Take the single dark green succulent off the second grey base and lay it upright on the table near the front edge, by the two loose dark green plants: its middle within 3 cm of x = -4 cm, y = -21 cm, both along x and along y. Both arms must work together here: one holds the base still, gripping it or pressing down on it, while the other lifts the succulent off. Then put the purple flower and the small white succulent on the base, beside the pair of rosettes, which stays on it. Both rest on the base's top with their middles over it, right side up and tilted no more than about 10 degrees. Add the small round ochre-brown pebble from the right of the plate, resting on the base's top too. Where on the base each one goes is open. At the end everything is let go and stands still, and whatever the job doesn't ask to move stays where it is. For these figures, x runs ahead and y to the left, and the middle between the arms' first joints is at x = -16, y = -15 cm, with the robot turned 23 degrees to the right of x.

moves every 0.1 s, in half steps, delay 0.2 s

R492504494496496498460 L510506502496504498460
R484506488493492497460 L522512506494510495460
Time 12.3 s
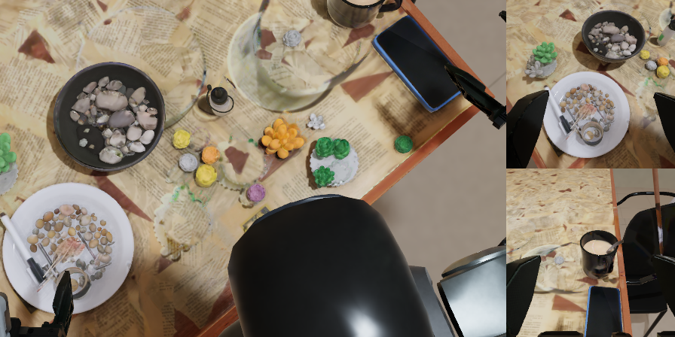C582 R559673311433527569572500569082e574684245 L438678246502558582600498499082e460677189

R477508483489488495460 L530516507490514493473
R479506484492488494460e526484486 L528514506491514496492
R481508484492488494464e528482482 L528514506491512496500e495482487
R476508485495486497481 L527516508491512496500e496480485
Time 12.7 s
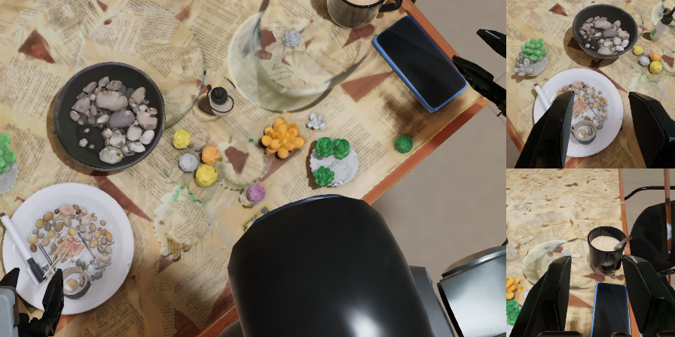C582 R557674310431531566570502572028e576684245 L440680246508560579600495494041e460676189

R475506486495486497500 L533514511491516496500
R478508485495486496500 L533514511493516497500
R479510484494486495500 L533516509491514496500
R480510482493488497500e521484488 L530516507491514496500
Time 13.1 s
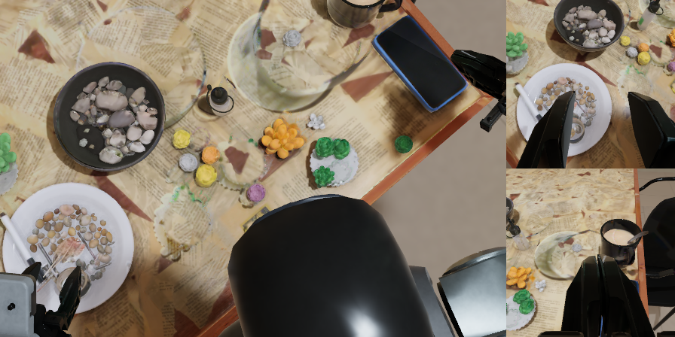C582 R554676307428536559564503576000e579681243 L445683248515564575599492487040e459674187

R482510483494488495500e522482486 L529514509490514498500e488484497
R483508485497488497500 L531514510492512498500e489484495
R482508487499488497500 L535514510493512497500
R486510487497488497500 L535514510493512497500
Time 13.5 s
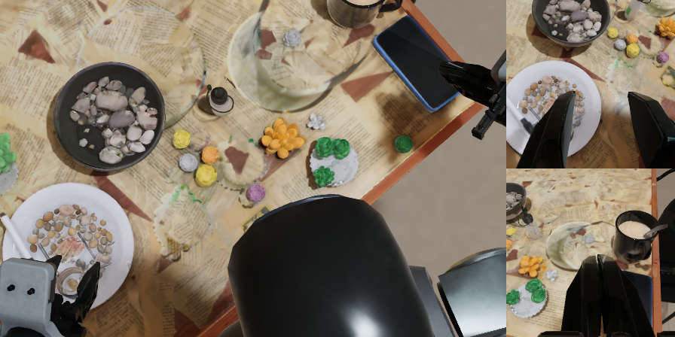C582 R551679305425541552559505581000e582679241 L450686249522568570597489480040e457673188

R486510487497488497500 L532516508492512498500
R487510485497488497500 L532516506492512498500
R489512486495488496500e515484492 L532516506492512498500e487488505
R493510490497492497500e517484492 L522512504494510499500e487484499
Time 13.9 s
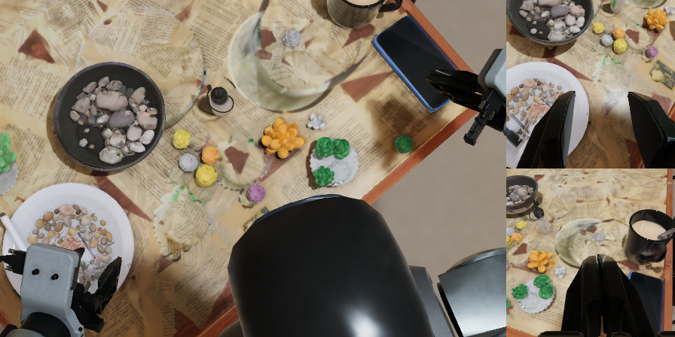C582 R548680303422543546553505585000e582679241 L456688251528570565596486474040e455672189

R491508491498492499500 L526510505495510497500
R491508491498492499500 L524510509496508498500
R492512490499492497500 L529512509496510500500
R493512490499492497500 L532516506494510499500
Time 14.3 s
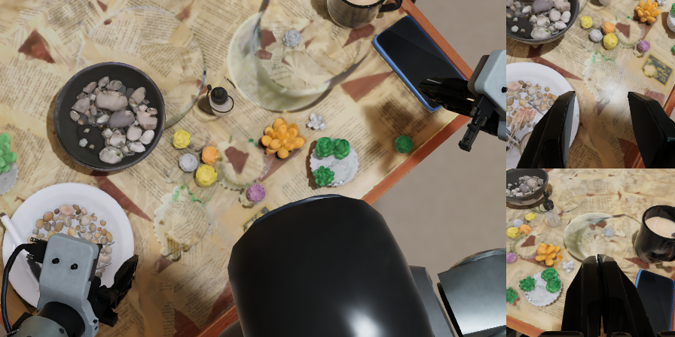C582 R546682301421546541548505587000e584677239 L460690252531572561594485470040e454671189

R493514490499490497500 L536514508496512500500
R493514490497490497500 L536514508494512499500
R494514489497490497500e511488494 L536514508494512499500
R494514489498492495500e511486494 L534514507493510501500
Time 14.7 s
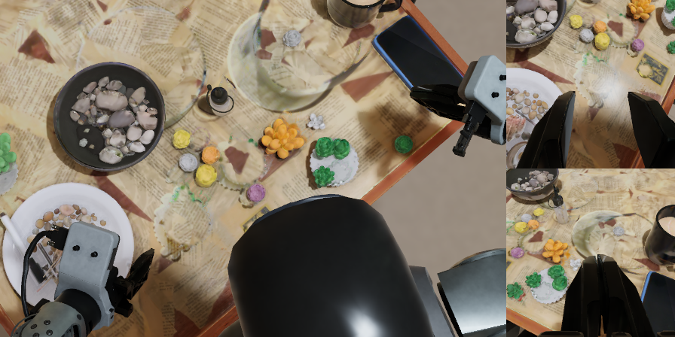C582 R544685299419547536543506590000e584677239 L464693254534574558593484466040e452671192

R494508493499494497500 L527514499493508501500e488490508
R494508493500494500500 L527512499494508499500e489486504
R495510491500492500500 L528510506498508499500
R495514491501490498500 L534510513500508500500
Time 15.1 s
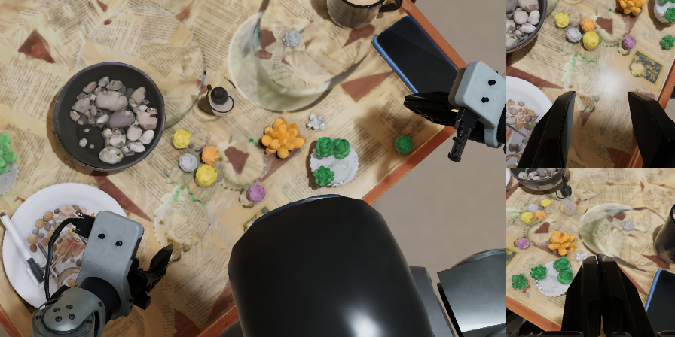C582 R543687297419549531538506592000e586675238 L469695255536577553591484462040e449672197

R493516490501490498500 L533512509498508499500
R496518489500490496500 L534512507496508498500e480472506
R496516489499490497500e509490495 L532514508496508500500e476462504
R496516489499490497500e510488498 L534512512498506499500
